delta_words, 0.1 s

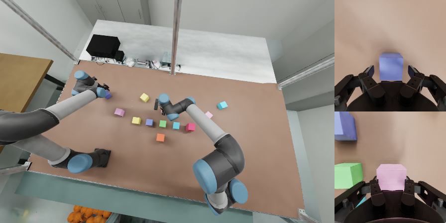R -24 889 264, 0 100 0, 13 0 99, 50. L -641 897 450, 0 100 -1, 77 0 64, 85. Camera 959, 0 96 27, 100 0 0

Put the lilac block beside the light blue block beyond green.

R down 17 tipaway 0 close 40 L down 16 tipaway 0
